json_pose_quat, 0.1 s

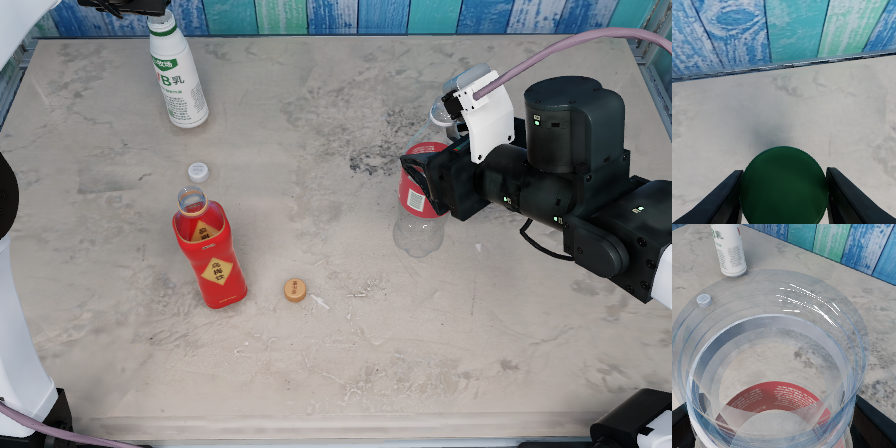R 295 -107 228, 72 54 -44, 60 -80 0, 64. L 550 241 245, 71 -9 -69, -12 -99 0, 39. Camera -114 0 700, 55 0 -83, 0 -100 0
{"right": {"position": [0.295, -0.107, 0.228], "rotation": [0.168, -0.805, -0.269, -0.501], "gripper": 0.064}, "left": {"position": [0.550, 0.241, 0.245], "rotation": [0.023, 0.919, -0.056, 0.390], "gripper": 0.039}}

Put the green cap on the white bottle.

{"right": {"position": [0.338, -0.125, 0.231], "rotation": [0.140, -0.812, -0.217, -0.523], "gripper": 0.053}, "left": {"position": [0.559, 0.242, 0.214], "rotation": [0.024, 0.924, -0.055, 0.378], "gripper": 0.028}}
